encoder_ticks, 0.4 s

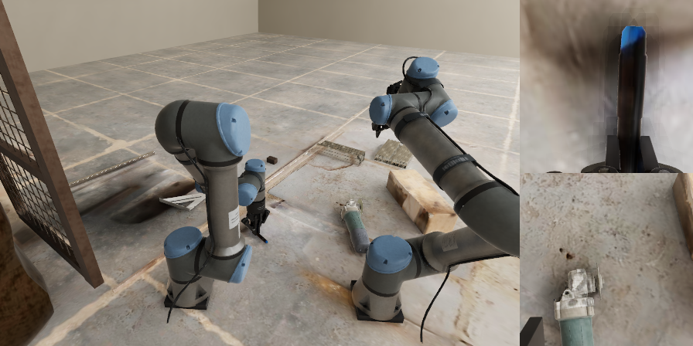R joints -72 -53 -113 -76 81 15, 372 -365 428, 48 -1 -88, -1 -100 1, 88. L joints -101 -91 -143 -36 90 -54, 301 110 19, -1 0 -100, 68 -73 -1, 12. Camera -706 17 900, 86 6 -51, 8 -100 0
1230,1441,765,1178,2974,2223,88,899,1009,415,1640,3075,1428,12

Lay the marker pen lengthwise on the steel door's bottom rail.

1230,1441,765,1178,2974,2223,88,946,1193,473,1403,3075,1476,0
